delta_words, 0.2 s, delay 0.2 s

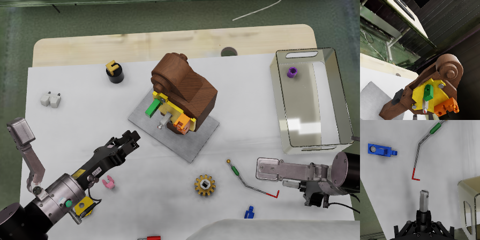R 280 871 139, -6 100 8, 17 -7 98, 9. L -100 739 214, 65 25 72, 58 -77 -26, 20. Camera 964, 0 95 32, 100 0 0

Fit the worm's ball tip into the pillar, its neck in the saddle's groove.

R left 28 up 34 away 30 tipaway 4 ccw 2 tipleft 4 close 9 L right 0 open 1
